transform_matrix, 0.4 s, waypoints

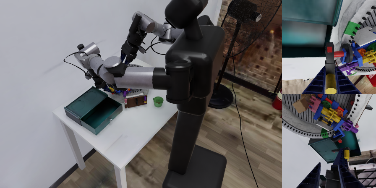R 401 -23 281, 28 27 -92, -82 56 -9, 35. L 428 93 166, -24 -19 -95, 3 -98 19, 19. Camera -151 858 1044, 31 -65 -70, -90 -44 1
right matrix: -0.494 -0.822 0.285 0.401 -0.783 0.562 0.266 -0.023 -0.379 -0.092 -0.921 0.281; gripper: 0.035
left matrix: 0.971 0.033 -0.238 0.428 -0.013 -0.982 -0.189 0.093 -0.240 0.186 -0.953 0.166; gripper: 0.019

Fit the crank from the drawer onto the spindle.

right matrix: -0.497 -0.821 0.282 0.401 -0.780 0.565 0.269 -0.022 -0.381 -0.086 -0.921 0.281; gripper: 0.034
left matrix: 0.865 0.452 -0.215 0.427 0.388 -0.877 -0.285 0.052 -0.317 0.163 -0.934 0.201; gripper: 0.000
